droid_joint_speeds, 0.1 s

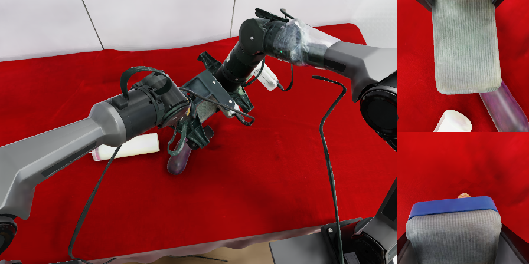R joints 24 112 -80 18 51 72, 355 -74 119, 5 33 -94, -83 -51 -22, 48. L joints -51 106 -76 17 47 -1, 297 0 159, 36 -15 -92, -82 -51 -24, 100. Camera -4 15 715, 42 -6 -90, -15 -99 0

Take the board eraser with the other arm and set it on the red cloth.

[0.01, 0.00, 0.00, 0.00, 0.00, 0.00, 0.70, 0.03, 0.17, -0.04, 0.02, -0.15, -0.05, 0.00]
